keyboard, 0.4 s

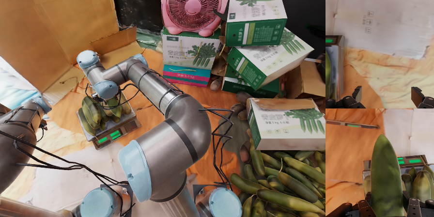R -291 796 459, 0 100 0, -88 0 -47, 55. L -678 865 302, 0 100 0, -86 1 -51, 87. Camera 1126, -2 89 45, 100 2 0

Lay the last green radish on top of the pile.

R> a49 w15 q1 x41
